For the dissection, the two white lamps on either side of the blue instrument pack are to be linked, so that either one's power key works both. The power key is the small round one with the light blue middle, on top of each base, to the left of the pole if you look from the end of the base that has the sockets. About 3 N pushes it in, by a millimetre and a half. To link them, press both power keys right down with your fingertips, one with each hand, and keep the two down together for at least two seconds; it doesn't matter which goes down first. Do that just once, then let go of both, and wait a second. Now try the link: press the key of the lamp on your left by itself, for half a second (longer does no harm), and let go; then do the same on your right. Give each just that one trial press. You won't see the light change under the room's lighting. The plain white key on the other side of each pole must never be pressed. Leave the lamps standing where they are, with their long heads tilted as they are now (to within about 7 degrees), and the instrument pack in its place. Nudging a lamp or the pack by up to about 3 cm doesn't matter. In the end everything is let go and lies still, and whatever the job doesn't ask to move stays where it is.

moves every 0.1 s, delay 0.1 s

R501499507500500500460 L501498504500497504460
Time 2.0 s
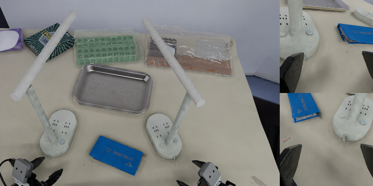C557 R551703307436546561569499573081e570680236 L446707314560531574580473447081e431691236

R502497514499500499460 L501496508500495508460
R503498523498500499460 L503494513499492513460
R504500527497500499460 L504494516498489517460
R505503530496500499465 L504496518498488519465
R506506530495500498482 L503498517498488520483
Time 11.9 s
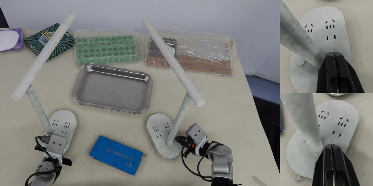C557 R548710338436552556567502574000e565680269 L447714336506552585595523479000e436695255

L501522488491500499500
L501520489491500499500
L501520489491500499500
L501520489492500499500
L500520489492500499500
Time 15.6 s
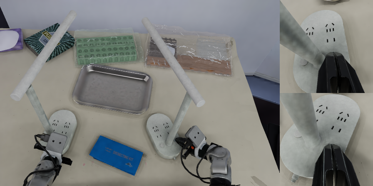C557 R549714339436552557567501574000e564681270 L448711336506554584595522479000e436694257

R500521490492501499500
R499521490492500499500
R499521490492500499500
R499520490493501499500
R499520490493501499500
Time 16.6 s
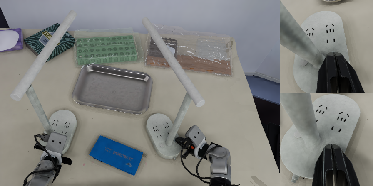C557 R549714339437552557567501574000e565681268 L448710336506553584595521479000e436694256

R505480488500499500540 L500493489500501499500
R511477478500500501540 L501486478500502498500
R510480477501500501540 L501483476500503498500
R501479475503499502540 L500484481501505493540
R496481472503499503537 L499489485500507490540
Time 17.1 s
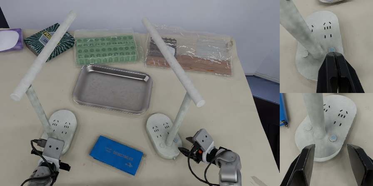C557 R553706328437553557568502574066e570679259 L448706328513553584596516475021e434694251

R495482472504500502522 L498491489501508489540
R495482478504500502507 L499490490502509488540
R496485482504501502500 L498492489501509487536
R498488485503501501500 L497493490501507488520
R499492491 L498494495501505492506
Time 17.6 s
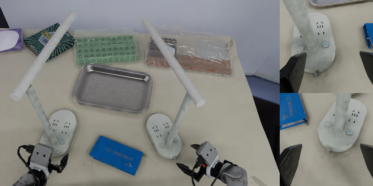C557 R552701319436550558568501574080e572679249 L448703323530549582594501466079e431692244

R500496497 L498496494501505492500
R501498500 L498498492501506492500
R502501500 L497498491501506491500
R502501500 L498497492501506492500
R502501500 L497497493500505492500
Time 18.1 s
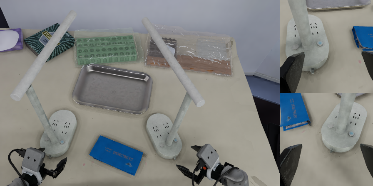C557 R551700318436549558567500574080e572678247 L447702320542543580590490458079e430691240

R502501500 L497498492500505492500
R502501500 L497499493500505492500
R502501500 L498500495501503495500
R502501500 L498499498
R502501500
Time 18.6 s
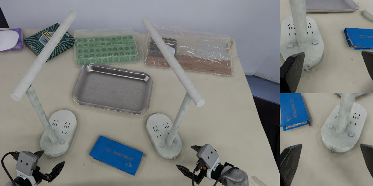C557 R551700318436549559567500574080e572678247 L447702317550538578587483453079e430691238

R502501500
hold
hold
hold
hold
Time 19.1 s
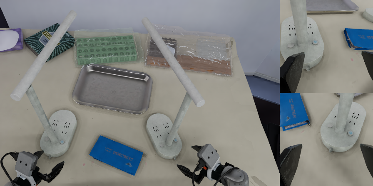C557 R552700318436549559568500573080e572678247 L447702317550537578587482453079e430691238

hold
hold
hold
hold
hold
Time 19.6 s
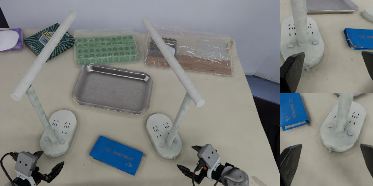C557 R552700318436549559568500573080e572678247 L447702317550538578587482453079e430691238

hold
hold
hold
hold
hold
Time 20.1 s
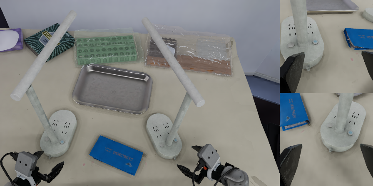C557 R552700318436549559568500573080e572678247 L447702317550538578587482453079e430691238

hold
hold
hold
hold
hold
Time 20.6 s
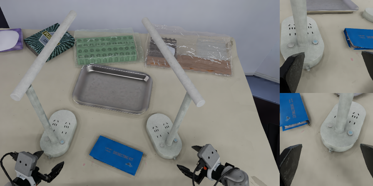C557 R552700318436549559568500573080e572678247 L447702317550538578587482453079e430691238

done
